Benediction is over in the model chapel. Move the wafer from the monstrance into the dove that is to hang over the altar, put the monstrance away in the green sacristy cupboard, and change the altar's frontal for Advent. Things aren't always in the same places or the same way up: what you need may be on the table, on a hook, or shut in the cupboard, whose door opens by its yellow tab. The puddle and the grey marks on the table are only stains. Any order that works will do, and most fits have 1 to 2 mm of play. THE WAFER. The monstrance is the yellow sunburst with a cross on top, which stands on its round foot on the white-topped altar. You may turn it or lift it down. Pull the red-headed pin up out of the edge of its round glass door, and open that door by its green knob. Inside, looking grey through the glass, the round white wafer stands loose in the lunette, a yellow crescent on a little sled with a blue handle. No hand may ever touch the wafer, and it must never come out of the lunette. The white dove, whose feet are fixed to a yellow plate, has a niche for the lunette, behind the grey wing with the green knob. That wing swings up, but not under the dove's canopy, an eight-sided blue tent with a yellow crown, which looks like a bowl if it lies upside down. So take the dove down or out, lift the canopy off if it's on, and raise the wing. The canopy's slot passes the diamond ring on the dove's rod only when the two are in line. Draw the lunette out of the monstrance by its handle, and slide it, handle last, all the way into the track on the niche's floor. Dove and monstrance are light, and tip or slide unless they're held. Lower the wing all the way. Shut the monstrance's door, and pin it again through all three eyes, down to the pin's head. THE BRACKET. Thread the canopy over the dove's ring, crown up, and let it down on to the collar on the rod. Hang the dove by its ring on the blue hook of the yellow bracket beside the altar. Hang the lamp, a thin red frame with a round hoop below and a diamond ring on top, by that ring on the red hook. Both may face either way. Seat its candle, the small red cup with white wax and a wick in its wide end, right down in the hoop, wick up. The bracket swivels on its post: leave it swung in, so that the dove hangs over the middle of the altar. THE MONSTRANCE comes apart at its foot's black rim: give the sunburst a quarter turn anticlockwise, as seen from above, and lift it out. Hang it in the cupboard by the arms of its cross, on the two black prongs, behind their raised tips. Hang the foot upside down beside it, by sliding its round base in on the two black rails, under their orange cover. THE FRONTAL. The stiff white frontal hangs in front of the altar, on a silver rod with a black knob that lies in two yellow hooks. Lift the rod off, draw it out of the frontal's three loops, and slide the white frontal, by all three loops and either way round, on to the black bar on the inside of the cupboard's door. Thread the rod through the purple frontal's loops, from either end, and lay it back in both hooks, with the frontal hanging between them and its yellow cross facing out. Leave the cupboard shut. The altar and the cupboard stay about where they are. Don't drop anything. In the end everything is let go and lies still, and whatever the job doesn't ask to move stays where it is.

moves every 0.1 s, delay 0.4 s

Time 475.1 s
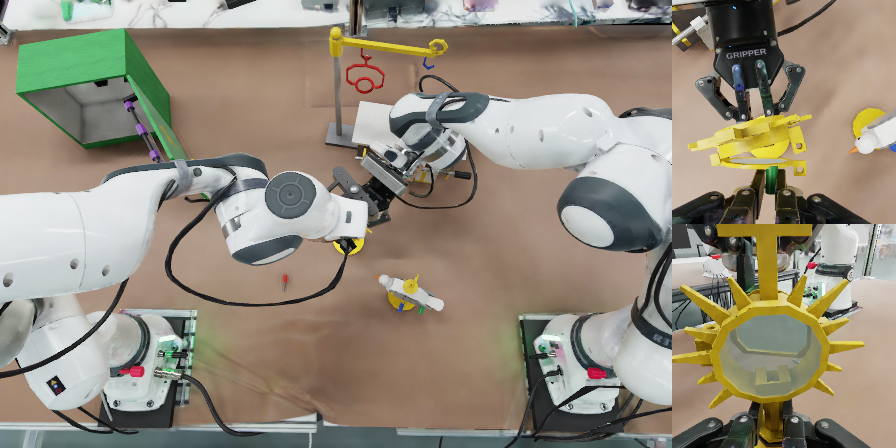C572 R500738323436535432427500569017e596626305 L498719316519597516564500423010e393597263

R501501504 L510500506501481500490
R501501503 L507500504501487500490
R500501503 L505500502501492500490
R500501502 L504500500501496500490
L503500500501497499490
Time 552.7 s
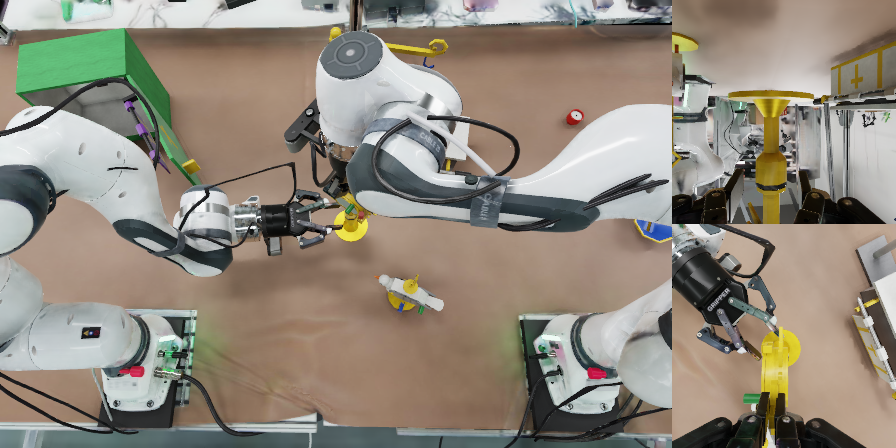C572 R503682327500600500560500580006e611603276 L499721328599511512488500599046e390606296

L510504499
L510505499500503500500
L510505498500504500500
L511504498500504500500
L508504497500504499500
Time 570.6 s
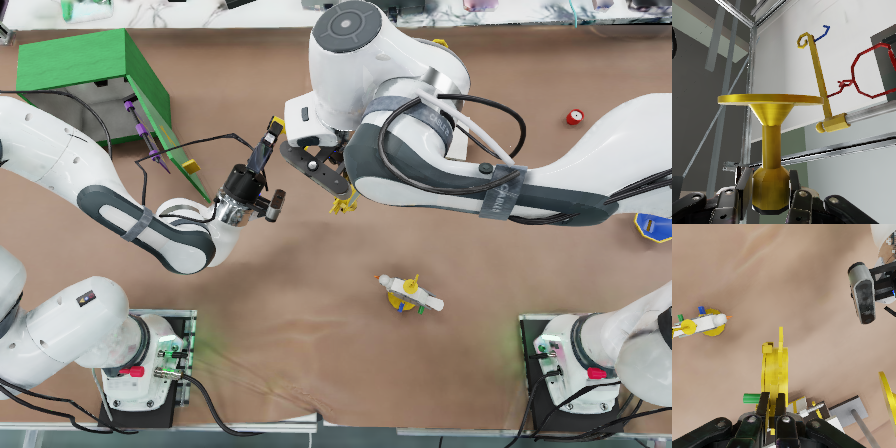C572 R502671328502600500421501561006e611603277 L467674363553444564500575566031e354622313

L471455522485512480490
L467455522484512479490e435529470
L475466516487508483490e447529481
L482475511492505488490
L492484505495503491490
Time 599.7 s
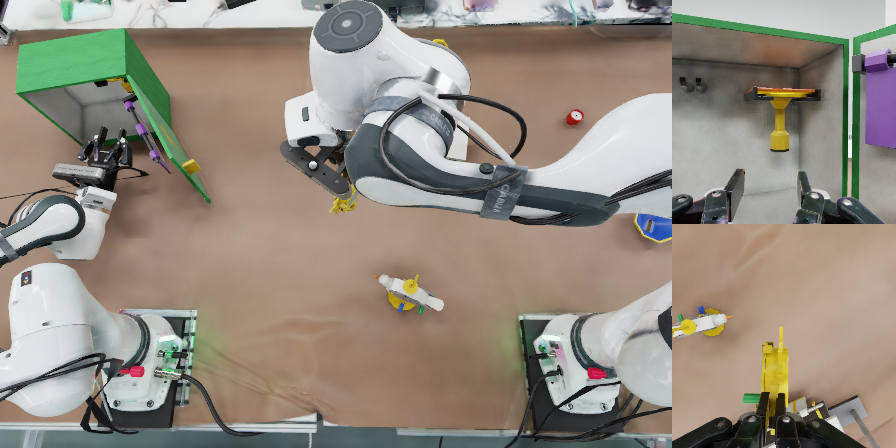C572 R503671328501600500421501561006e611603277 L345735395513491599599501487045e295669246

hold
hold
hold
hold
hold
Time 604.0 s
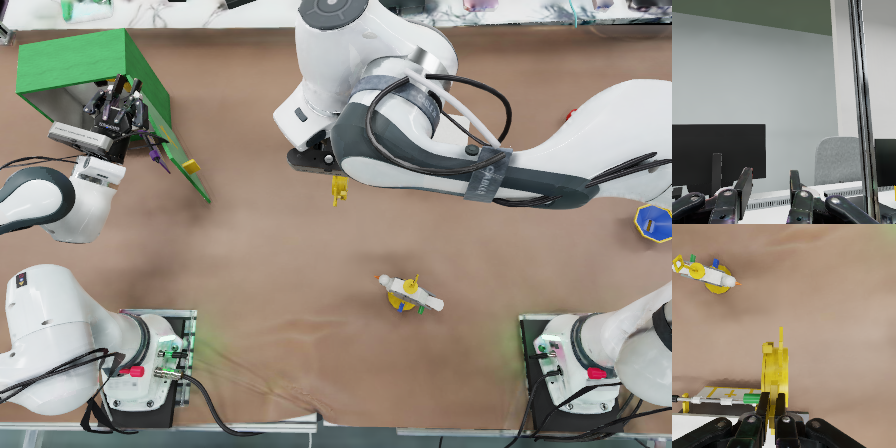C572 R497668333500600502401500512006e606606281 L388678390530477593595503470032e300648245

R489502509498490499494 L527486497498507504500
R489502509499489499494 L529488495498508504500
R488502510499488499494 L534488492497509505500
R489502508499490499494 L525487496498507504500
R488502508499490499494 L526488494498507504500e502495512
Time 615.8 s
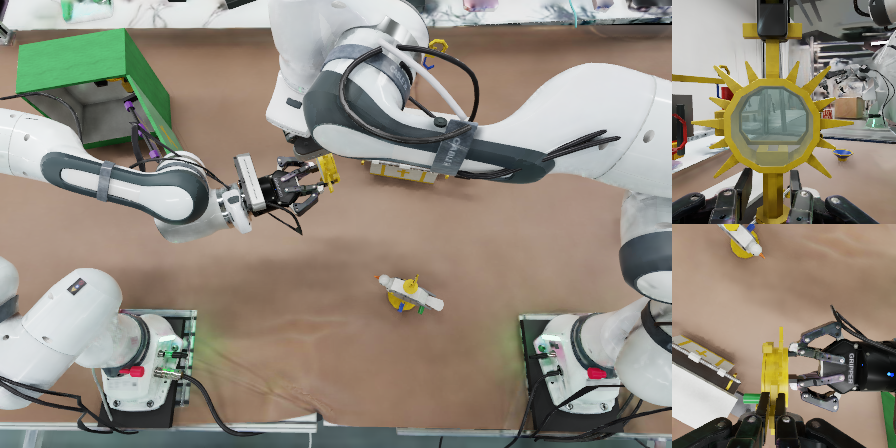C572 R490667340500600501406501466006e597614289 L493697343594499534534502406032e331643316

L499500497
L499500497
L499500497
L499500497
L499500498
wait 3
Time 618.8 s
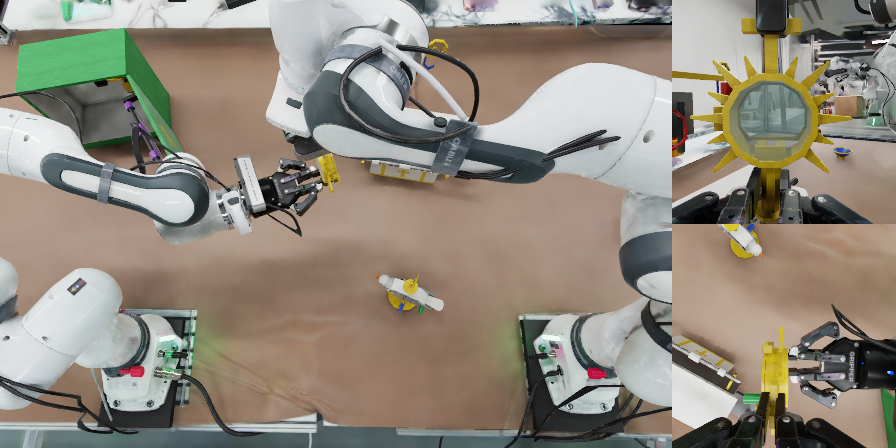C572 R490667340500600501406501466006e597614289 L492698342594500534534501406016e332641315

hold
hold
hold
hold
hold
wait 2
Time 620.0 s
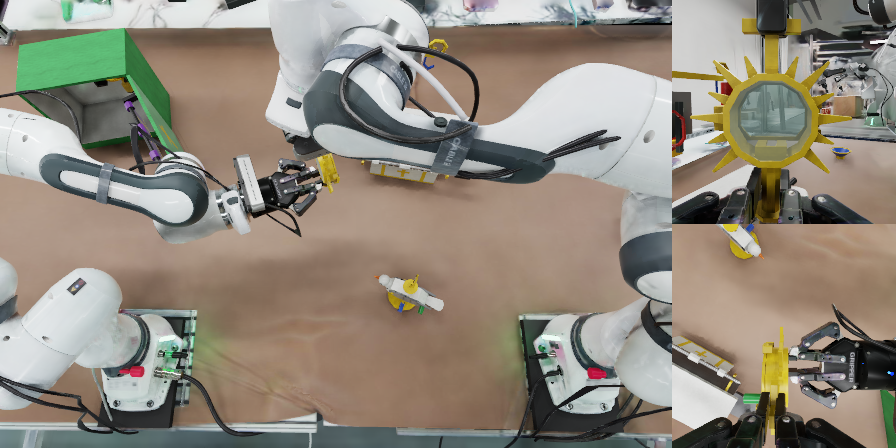C572 R490667340500600501406501466006e597614289 L492698342594500534534501406016e331641315

L501498502
L501499502
L501499502
L501499502
L501499502
L501499502
L501499502
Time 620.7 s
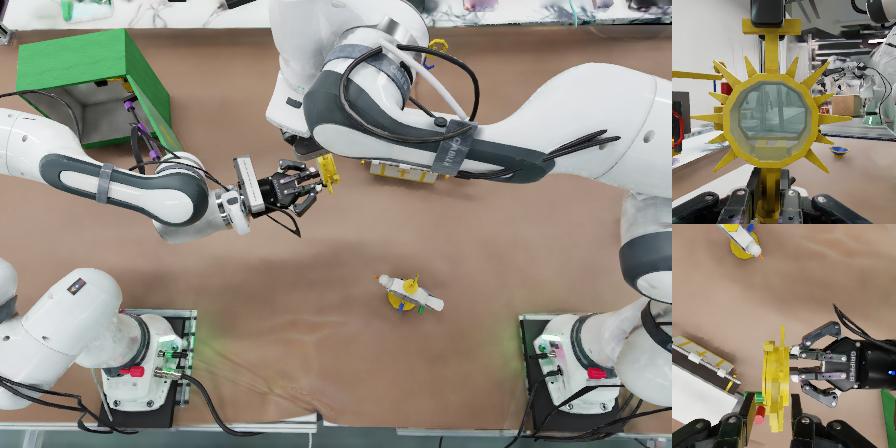C572 R490667340501600501406501466030e597614289 L492698341594500533533501406016e331641315

R498500501 L501499502
R498492500 L501499502
R498483500 L501499502
R497476501 L501499502
R496472502 L501499502
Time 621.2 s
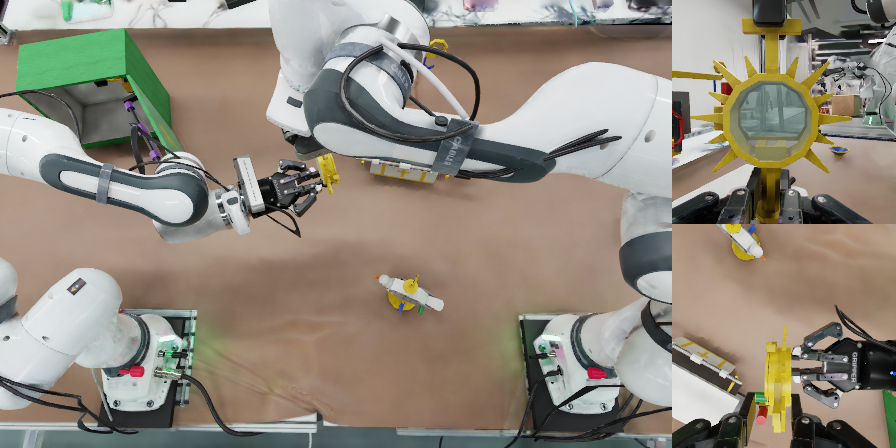C572 R490666340501600501406501466030e597614289 L492698341594500533533501406016e331641315

R494472503 L501499502
R493474505
R492484506
R491494506
R492502507
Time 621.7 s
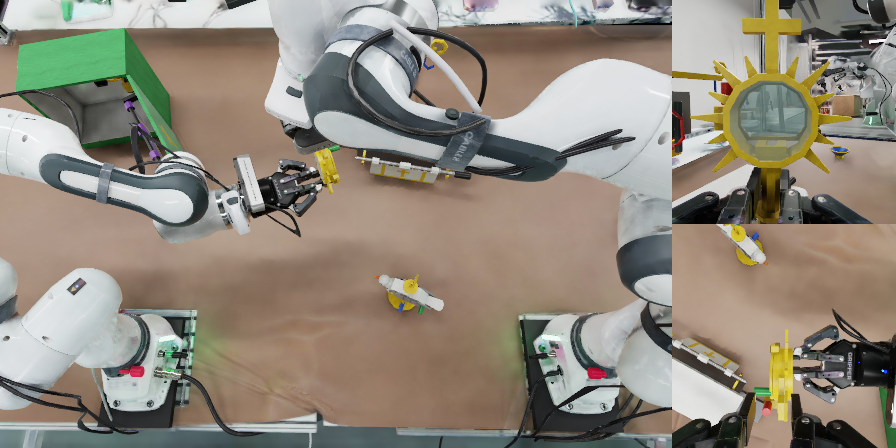C572 R491660339502600501406502467030e596615288 L492698341594500533533501406016e331641315

R493505507
R495505506
R496503505
R497502504
R497502504
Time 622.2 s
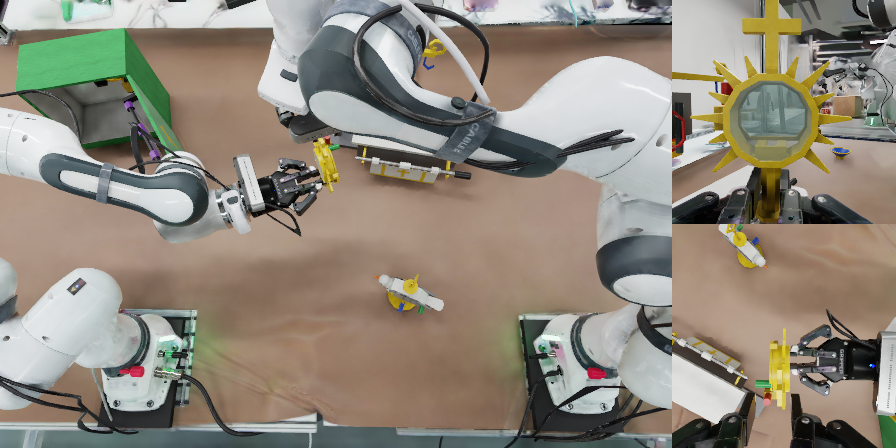C572 R491652339501600500406501467030e592618289 L492698342594500534534501406016e331641315

R497502505
R497503505
R497503505e499501501
R497503505
R497503504
R497503503
R497503503
R497503503
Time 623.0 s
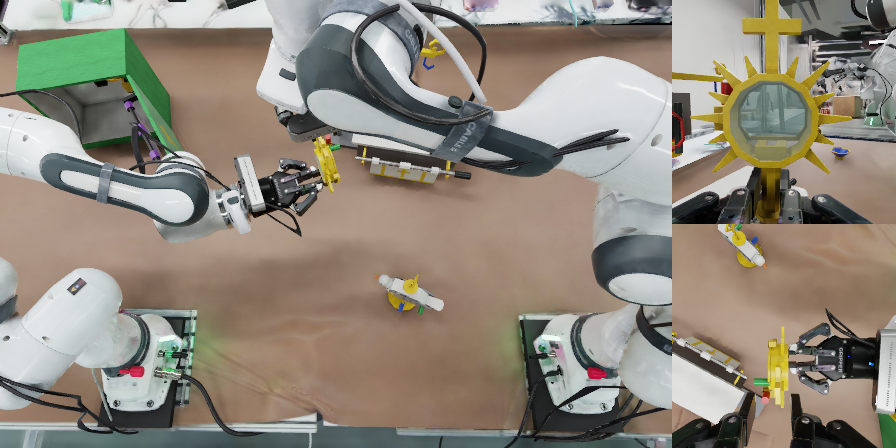C572 R490652339501600500406501467030e591619289 L493698342594500533533501406016e332641315

R497503504
R497503504
R497503503
R497503503
R497502503
R497502503
R497502503 L489500497
R497502503 L478499493
R497502503 L466496494500498500490
R497502503 L455493493501497499490
R498502502 L451484499503494498490
R498501502 L451478505505493498490
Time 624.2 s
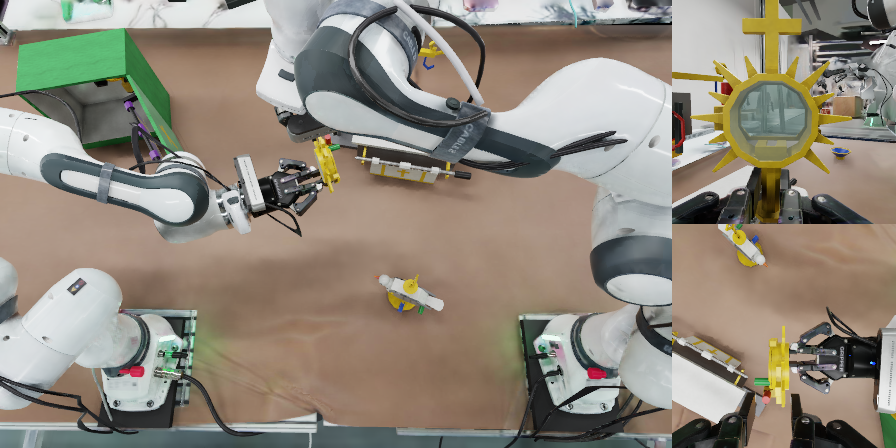C572 R490653340502600501406502467030e591619289 L492698342594500534534501406016e330641315

L454474509506492498490
L457473511506493498490
L459474512506493498490
L460474512506494499490
L472482504505497500490
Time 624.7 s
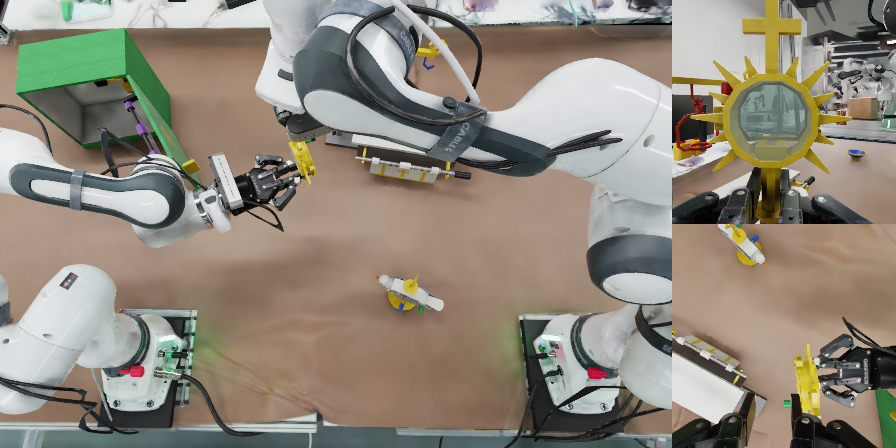C572 R490653340501600500406501467030e590620290 L479695346591498542542502409016e320642305

L471482504505497500490
L470482505506497500490e479511466
L465480508507496500490e478513462
L472484503506497500490
L469484505506497500490
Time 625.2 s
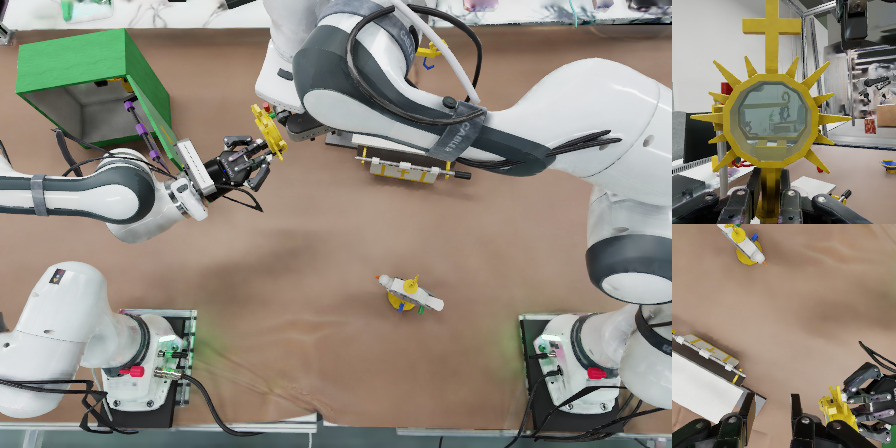C572 R490653340501600500406501466030e590620290 L465686355585494552552506415016e310642291

L467484505506496501490
L463482508506495502490
L471486504505497502490e487510468
L469488504504496502490e488510467
L467489506504495502490
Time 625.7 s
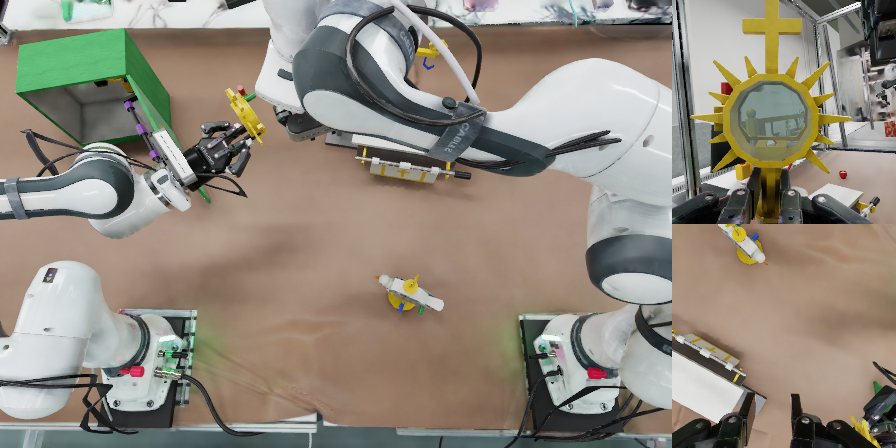C572 R490653340501600501406502466030e590620290 L454680361581490557558511419016e305645282

L463487510505494502490
L471490505504496501490
L468491507503495502490
L465492508503494502490
L460492510503492502490
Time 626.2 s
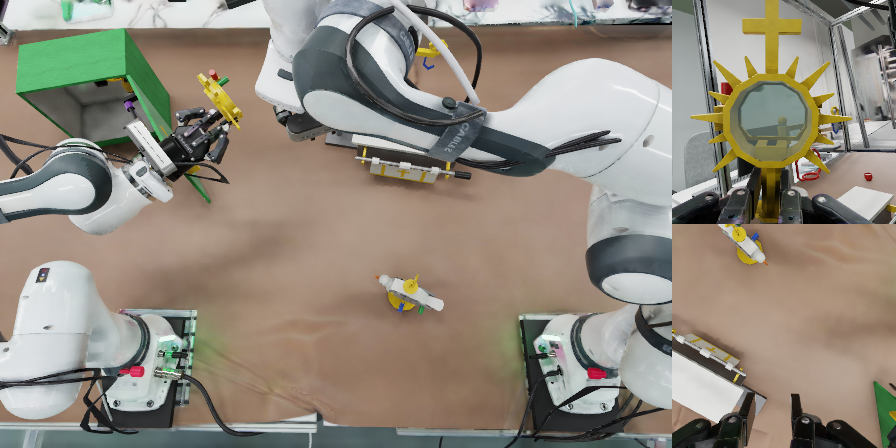C572 R490653340501600501406502466030e590620290 L444676367577488563564515424016e301648273

L469494506503494502490
L467496506502493502490e497506471
L465497507502493502490e498506471
L460497509502491502490
L468498505501493502490
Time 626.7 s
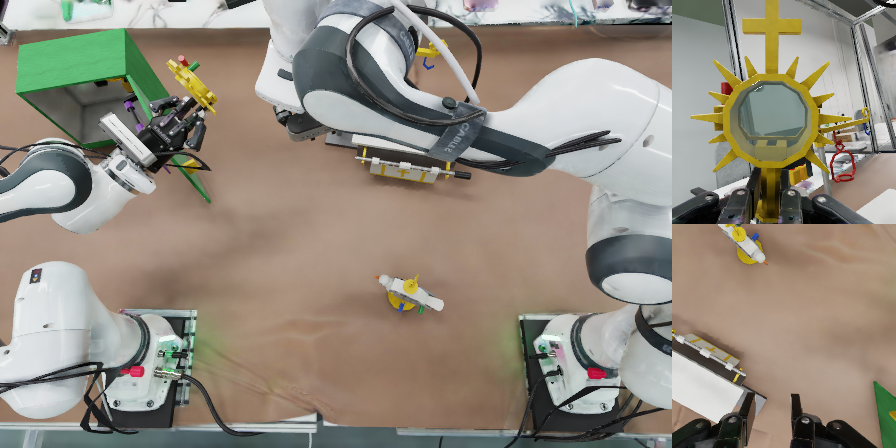C572 R490653340501600501406502466030e590620290 L431672373570486570571518432016e299650263

L465500506500492501490
L463501507499491501490
L458502508499490501490
L468503506499492501490e502501477
L465505506499491500490
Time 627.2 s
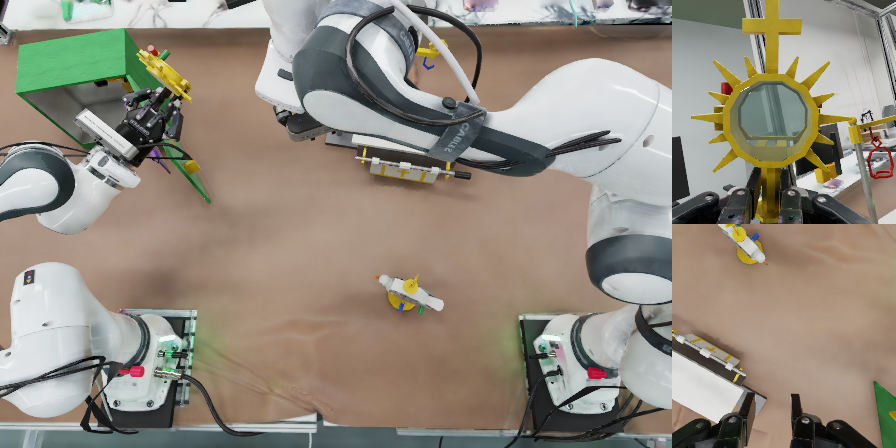C572 R490653340501600501406502466030e590620290 L416670379561484578579520442016e298651254

L463507507498490499490
L457508509498488499490
L466506506499490499490
L464508506499490499490
L462511505498489498490
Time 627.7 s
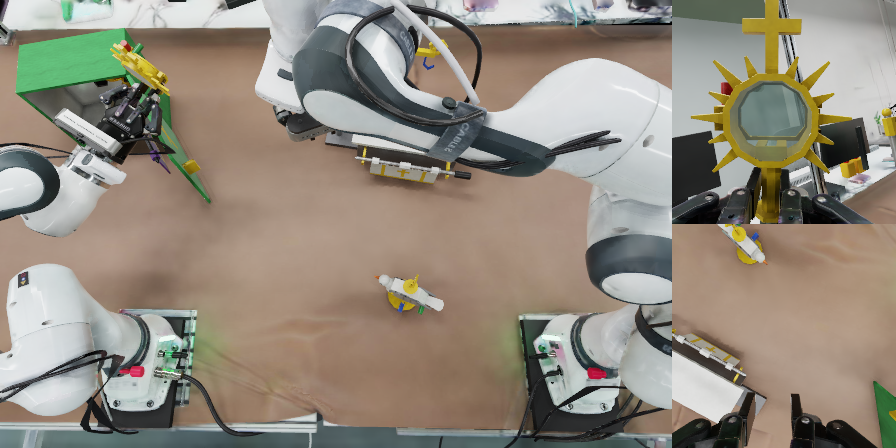C572 R490653340501600501406501466030e590620290 L405670382553484583584521451016e299651246

L457514506497487498490
L467512504498490499490
L466516502497490499490
L465519502497489499490
L459523502496488499490
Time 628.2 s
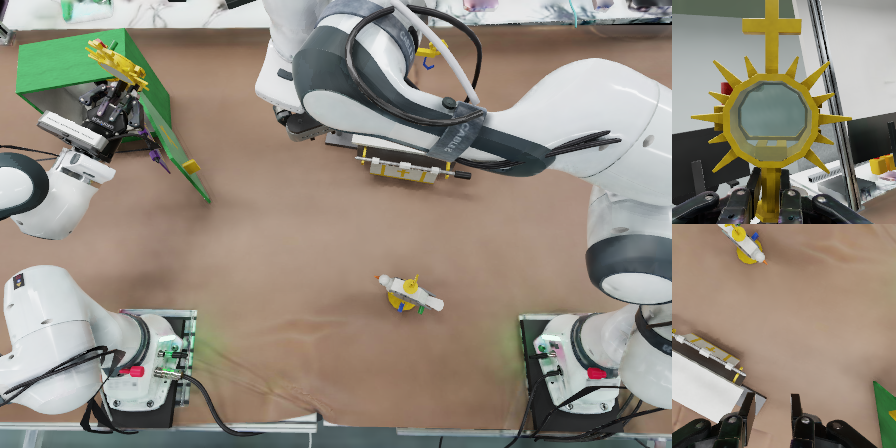C572 R490653340501600501406501466030e590620290 L390673386540484590591519463016e300652240

L469520500496491499490
L469524499496491499490
L468527499496490499490
L464532499495488499490
L463537498494488499490
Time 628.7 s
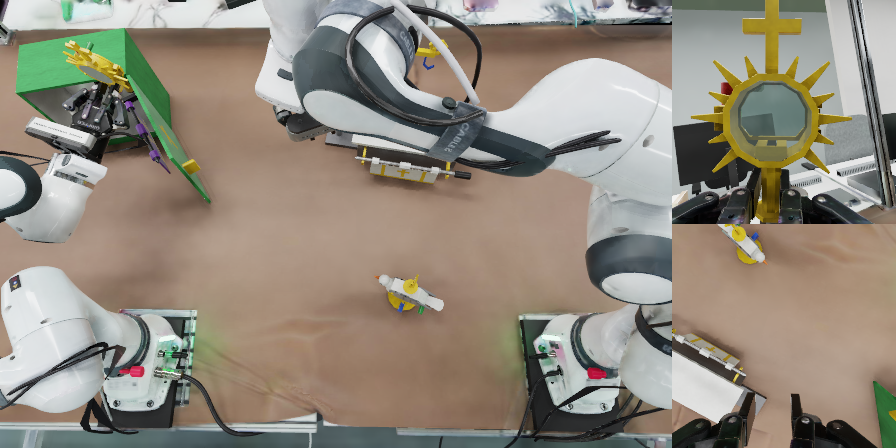C572 R490653340501600501406501466030e590620290 L377677389528485595595516474016e301654235

L464540496494488499490
L465542495494489499490
L476532494495492500490
L478532493495493501490
L478533492496493501490
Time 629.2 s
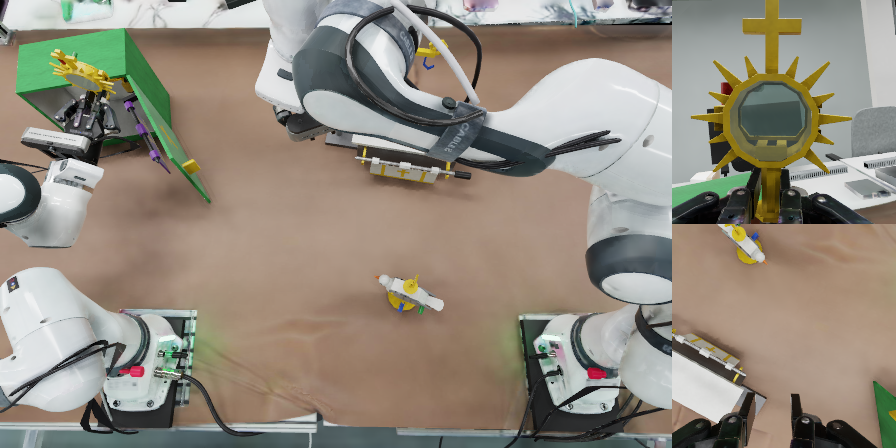C572 R490653340501600501406501466030e590620290 L363687390514488598599511488016e301656232

L474539491495492500490
L481531491496495501490
L482531491497495501490
L482532491498495501490
L479537490498494501490e500503500
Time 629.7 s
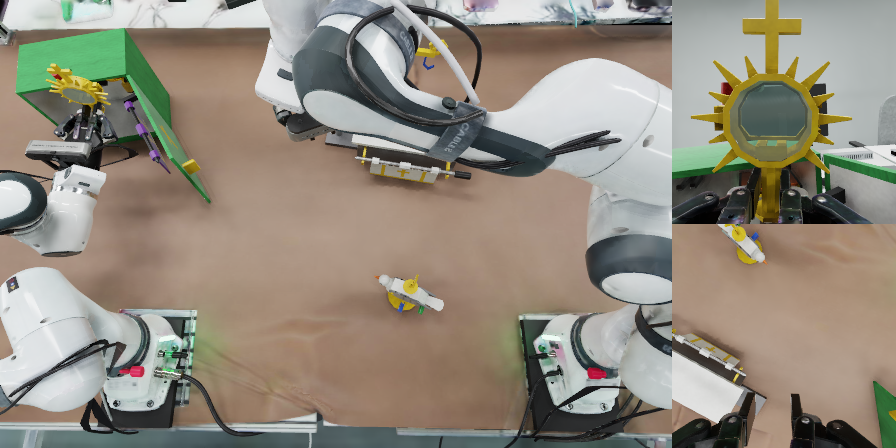C572 R490653340501600501406501466030e590620290 L353699389501493600600507499016e301658231

L486529491498496501490e500501500
L486529491499496500490
L486528492500495500490
L485530492501494499490
L484534491501493498490
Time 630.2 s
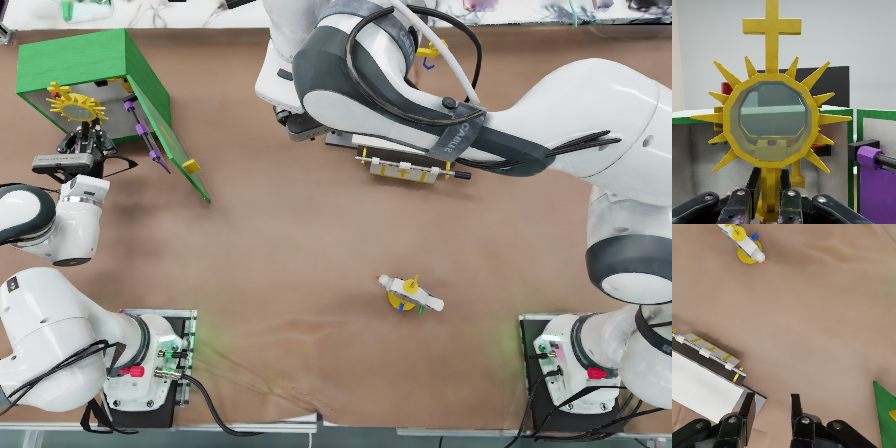C572 R490653340501600501406501466030e590620290 L344713387492499600600505508016e300661230

L484535492502493497490
L487528493503494498490
L487527495504494497490
L488524497504494497490
L489519498504495498490
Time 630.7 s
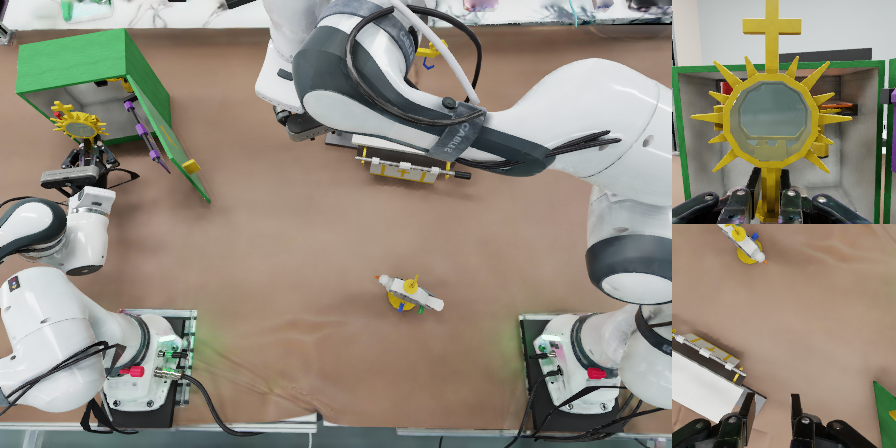C572 R490653340501600501406501466030e590620290 L337727383483502598598504517016e300665230

L492511507504497498490
L495503513504498499490
L498497515503500500490e495501518
L500494515503501501490e494495520
L501493513
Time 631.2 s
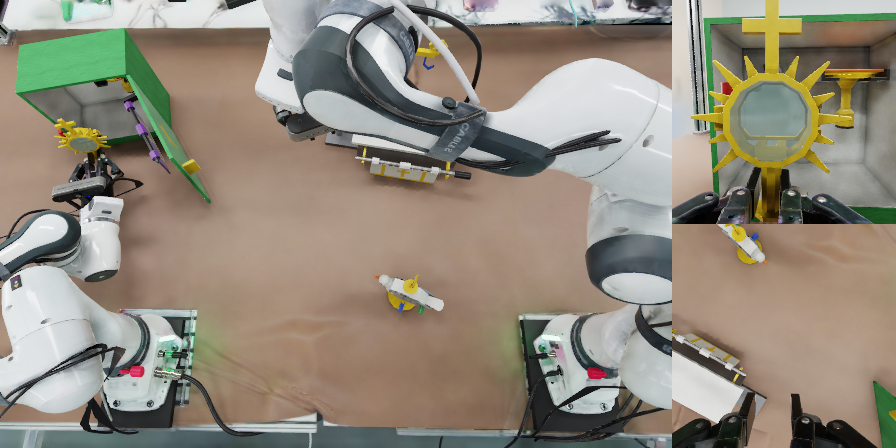C572 R490653340501600501406501466030e590620290 L331740381474503596596501526016e298674231

L500493511
L498492510
L497491510
L497490510e497487514
L498490509e497486513
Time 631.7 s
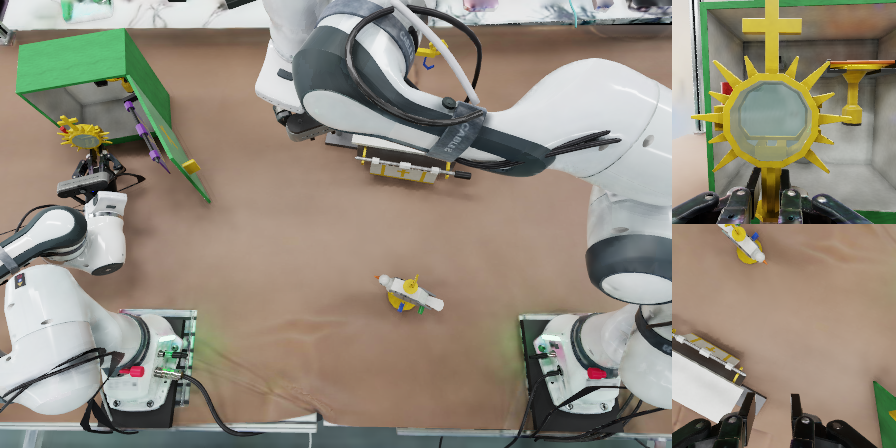C572 R490653340501600501406501466030e590620290 L330742386473501596596501527016e297678236

L500490507
L500490504
L500490501
L499490499
L498490499
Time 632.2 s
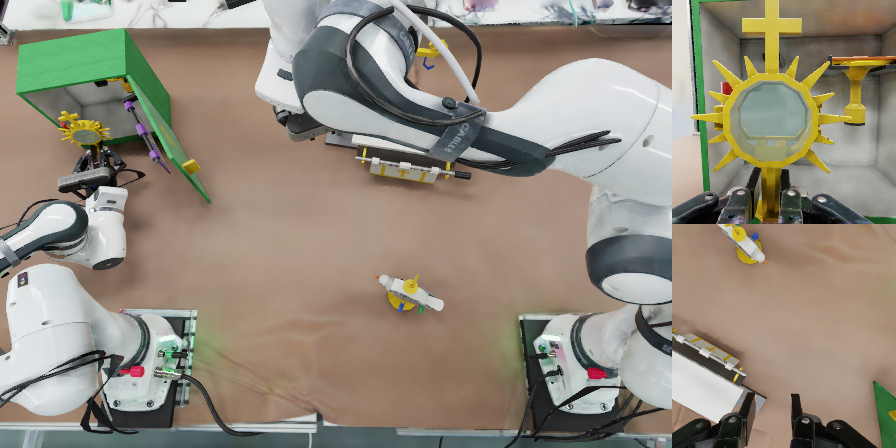C572 R490653340501600501406501466030e590620290 L330743390472501596596502528016e296677240

L498490499
L498490499
L499490499
L499489499
L499490498
L499492498
L499492497
L499493497
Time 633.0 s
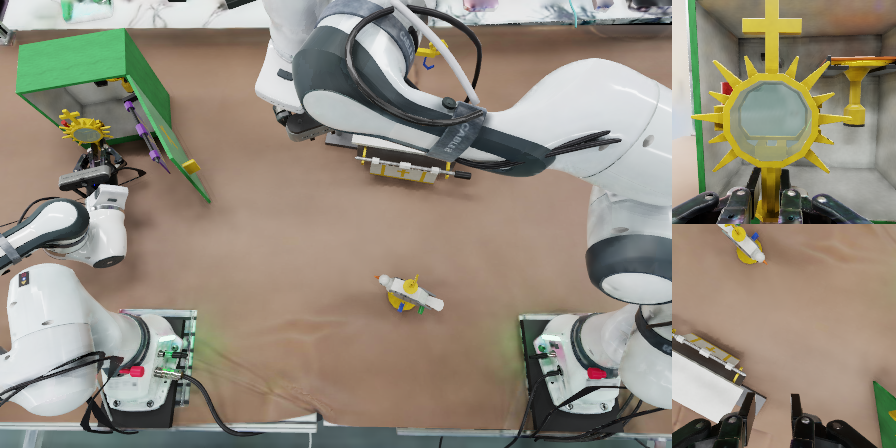C572 R490653340501600501406501466030e590620290 L330742391472500596596501528016e296677242

L499493497
L499493497
L499493497
L499493497
L499493497
L500494497
L501495496
L503497496
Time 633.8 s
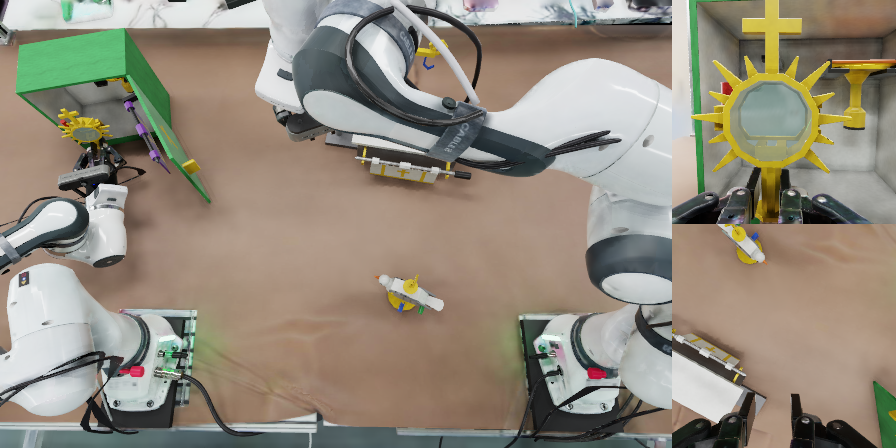C572 R490653340501600501406501466030e590620290 L330742391472500596596500528016e296677242

L504498497
L504499497
L504499498
L504499498
L504499498
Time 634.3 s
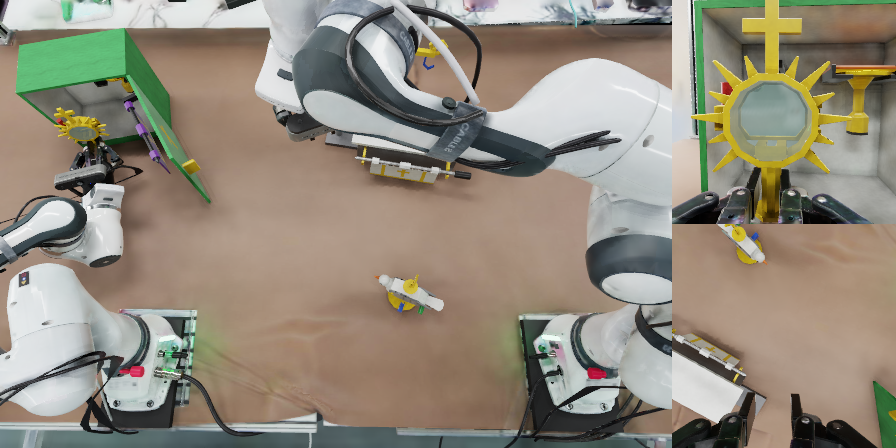C572 R490653340501600501406501466030e590620290 L328740391473499596596500527016e296675242

L504499498
L504499498
L504499498
L502499498
hold
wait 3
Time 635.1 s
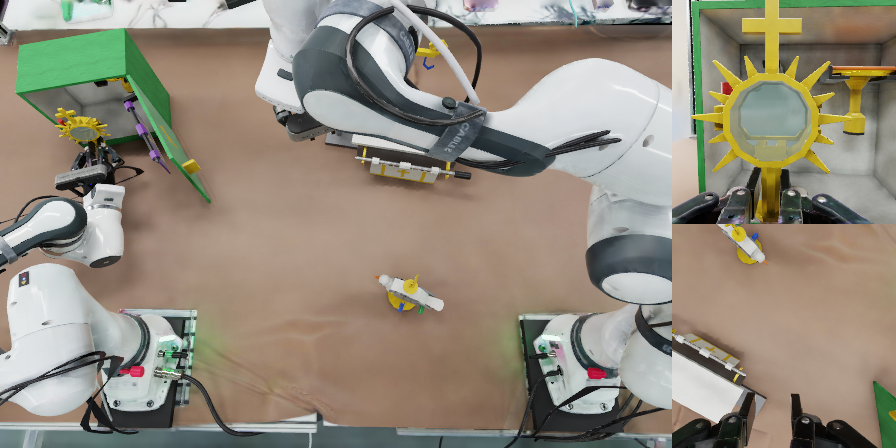C572 R490653340501600501406501466030e590620290 L330740391473500596596500527016e296674242

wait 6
L498500506
L497500513
L496499520
L495500526500499500490
L495502530e496502531
L495504533e496502534
L496505534
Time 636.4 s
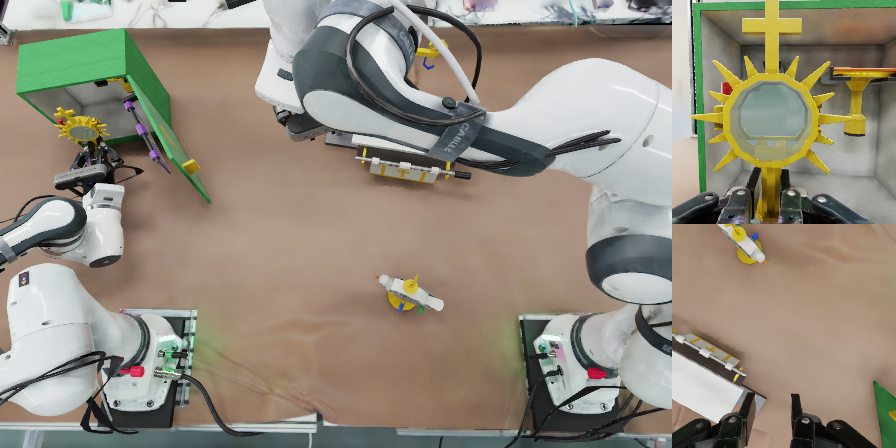C572 R490653340501600501406501466030e590620290 L329740391473500596596500527016e296674242

L495505534
L494504533
L493504532
L493505531e499503529
L493506531e500504529
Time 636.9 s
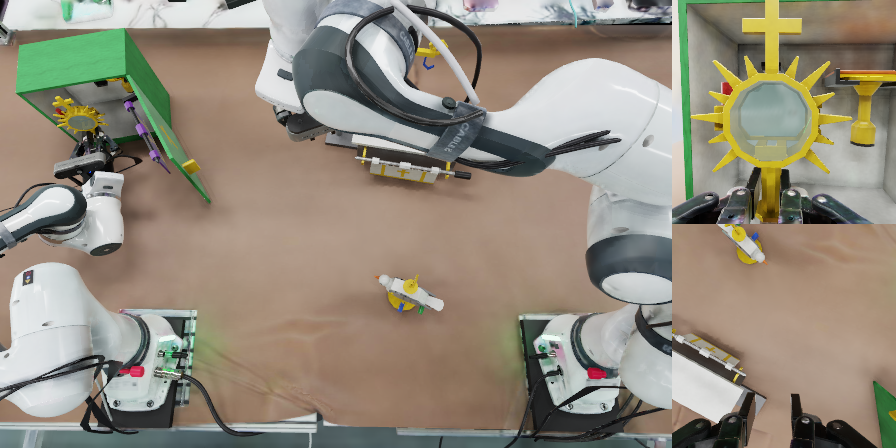C572 R490653340501600501406501466030e590620290 L328738398471500596596499529016e295673249

L495507525
L493507523500500499490
L492506520
L490506519
L490506517
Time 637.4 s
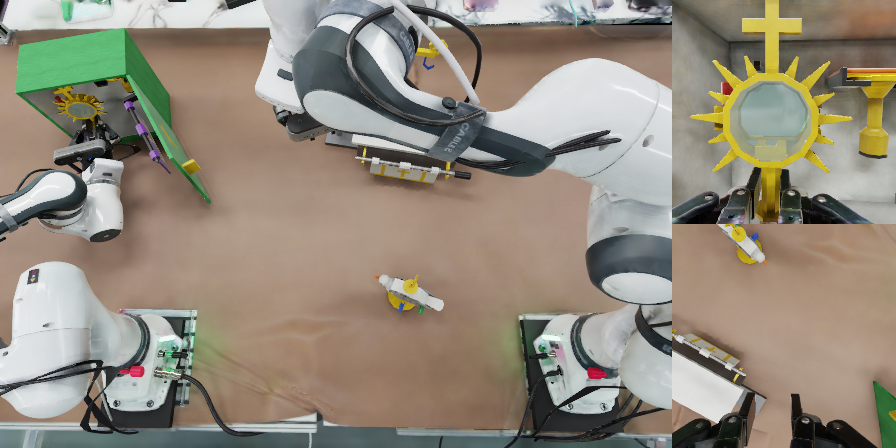C572 R490653340501600501406501466030e590620290 L326737406471500596596500529016e294672256

L490507516
L491507515
L491507515
L492507515
L494507513
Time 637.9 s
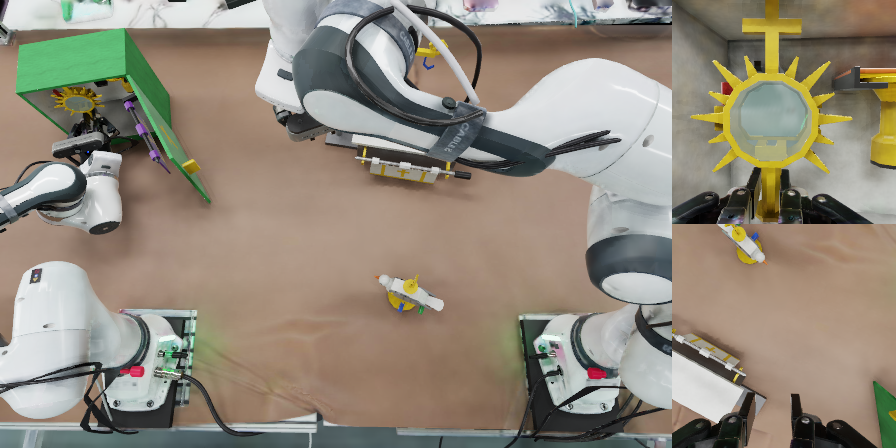C572 R490653340501600501406501466030e590620290 L324737411470499595595501530016e294672260

L496507512
L498507511
L499507510
L499507510
L499507510
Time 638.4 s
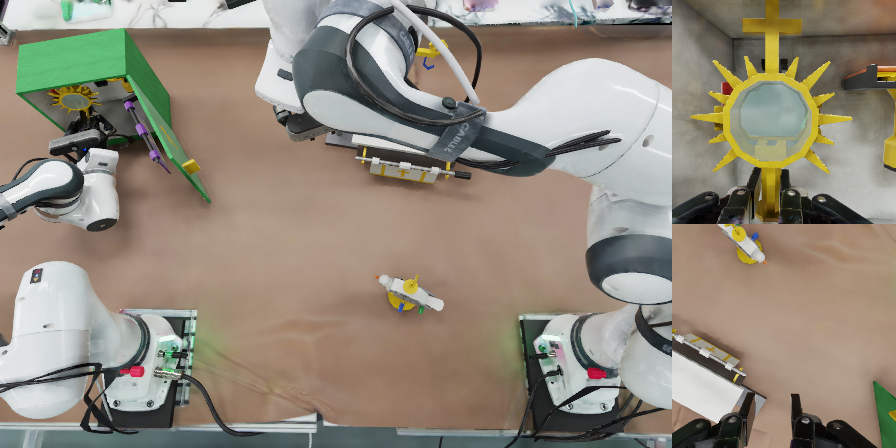C572 R490653340501600501406501466030e590620290 L321737413470499595595501530016e294672261

L499507510
L499507510
L499507509
L499506506
L500505503
L500504500
L500503498
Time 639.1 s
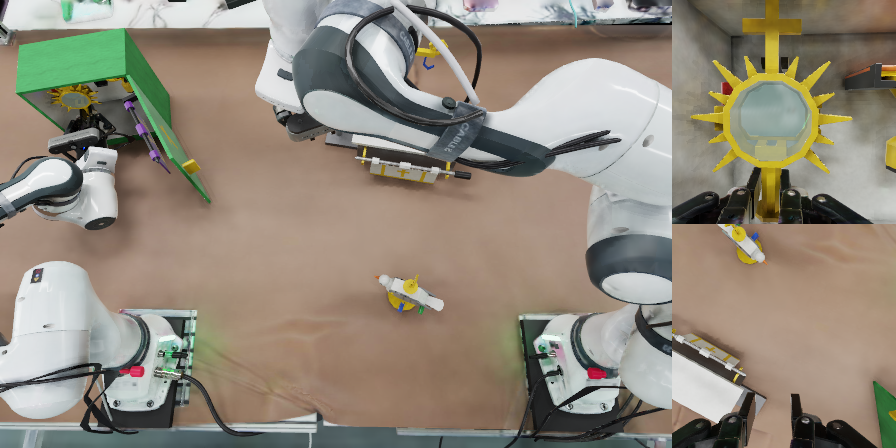C572 R490653340501600501406501466030e590620290 L320737414471499596596500529016e294672262

L500503498
L500503498
L500503498
L500503498
L500503498
L500503498
L499502498
L499501498
L498500498
L497499498
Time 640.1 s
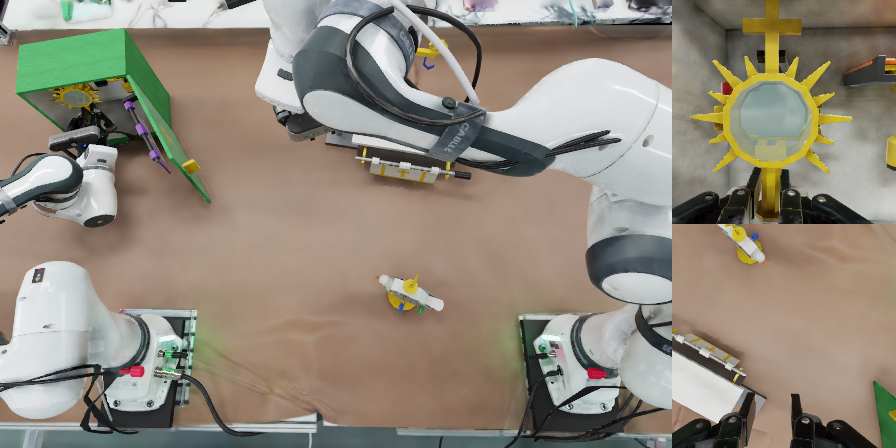C572 R490653340501600501406501466030e590620290 L321738416472500596596500528016e295672264

L497499498
L498499498
L498499498
L498499498
L498499498
L498499498
L499499499
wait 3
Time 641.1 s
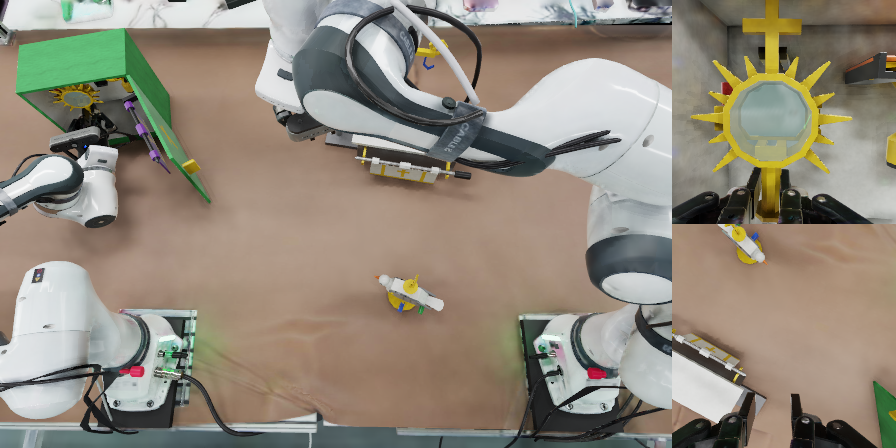C572 R490653340501600501406501466030e590620290 L321738416471500596596499529016e295673263

hold
hold
hold
hold
hold
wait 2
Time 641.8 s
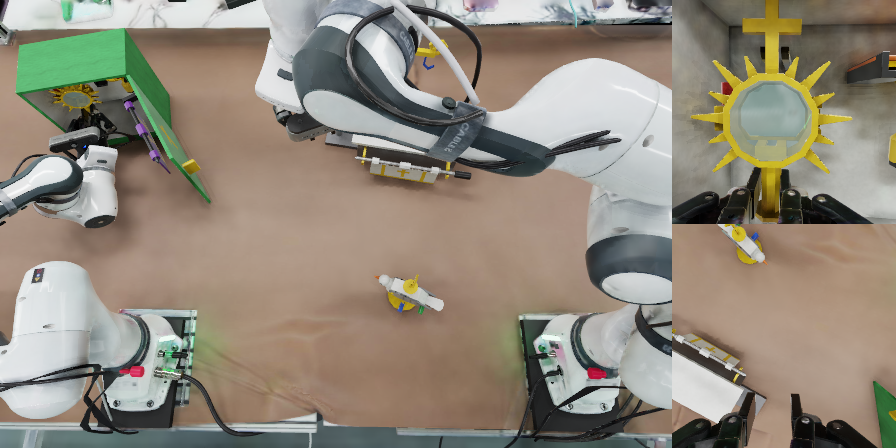C572 R490653340501600501406501466030e590620290 L320739415471500596596499529016e295673263

L499498502
L498498505
L498498505
L497498508
L496498510
L496498510
L496499512501500501490
L497500514
L498501513e502497513
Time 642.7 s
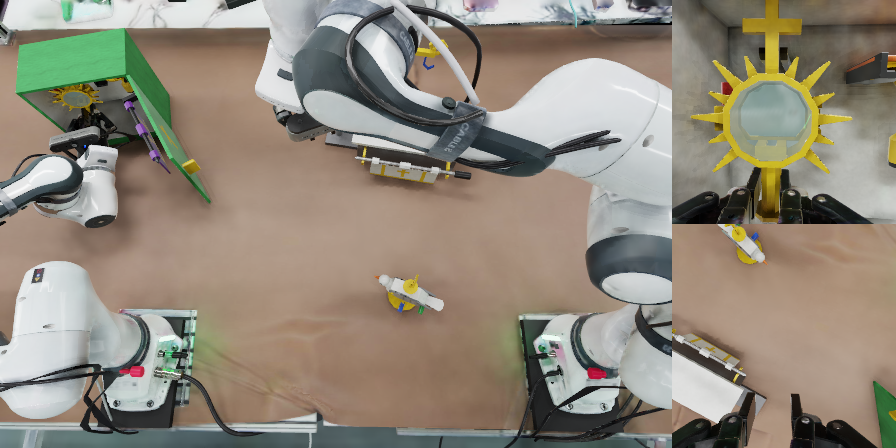C572 R490653340501600501406501466030e590620290 L320738416471500596596500529016e295673263

L500501511e501497512
L500500509
L500500507
L499500506
L499500506
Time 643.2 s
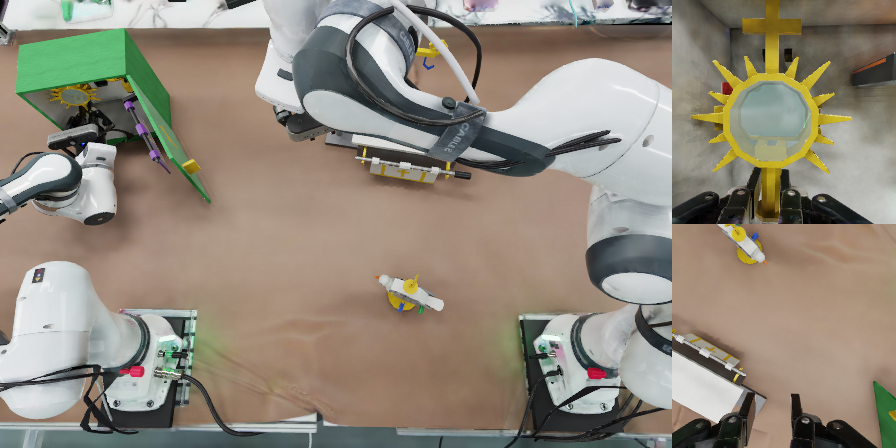C572 R490653340501600501406501466030e590620290 L319738417470499596596500530016e295674264

L499500506
L499500506
L500500504
L500500502
hold
hold
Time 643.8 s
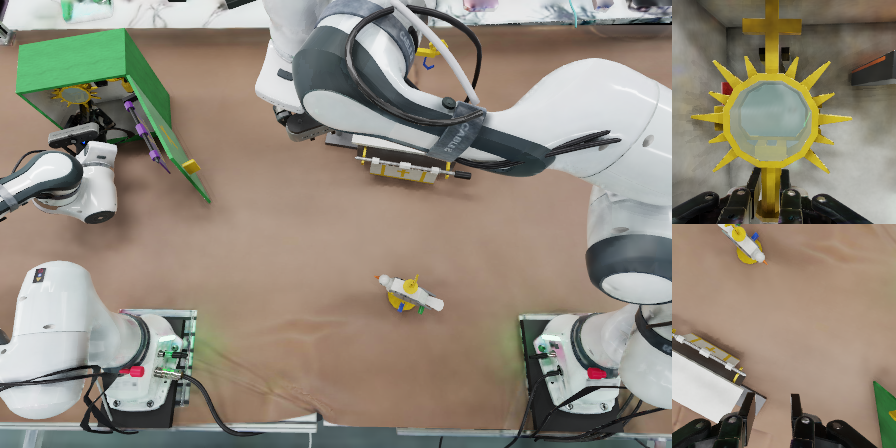C572 R490653340501600501406501466030e590620290 L319738419471499596596501529016e295674265

hold
hold
hold
hold
hold
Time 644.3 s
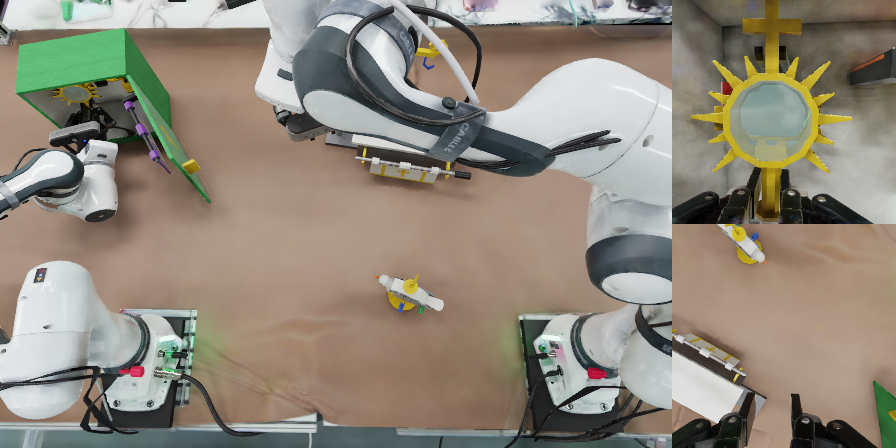C572 R490653340501600501406501466030e590620290 L319738420471498596596501529016e295674267

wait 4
L499500502
L499500505
L499501507
L499501510
L500501511
